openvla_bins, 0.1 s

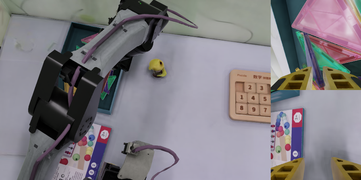R -34 178 742, -16 -23 96, 92 32 23, 33. L -100 -82 861, -62 14 78, 75 42 52, 13. Camera 817, 0 -35 -94

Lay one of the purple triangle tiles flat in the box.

128 128 128 128 128 128 92 128 128 128 129 128 128 31
